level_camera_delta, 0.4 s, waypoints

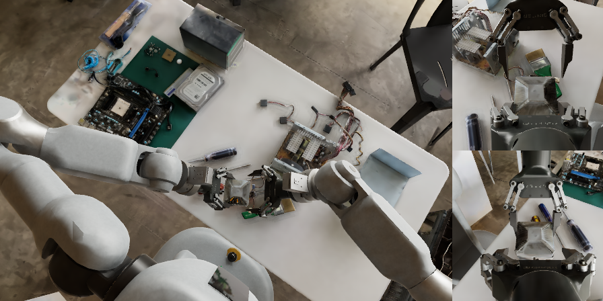R 60 1030 148, -64 77 5, 8 0 100, 95. L 21 1051 152, 59 81 -5, -9 0 -100, 73. Camera 1148, 0 97 26, 100 0 0

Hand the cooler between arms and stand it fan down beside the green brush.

R484522501500500499499 L500500500500500500459
